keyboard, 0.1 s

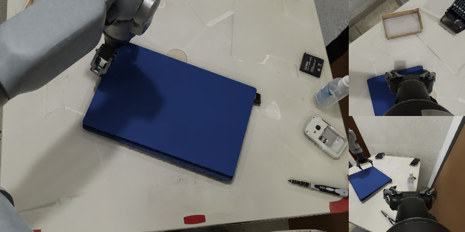R 509 699 237, -30 58 76, 93 2 36, 102. L -15 848 405, -6 100 7, 52 -3 85, 95. Camera 858, 14 94 31, 99 -15 0

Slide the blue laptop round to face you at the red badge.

L> a1 s4 q1 x3
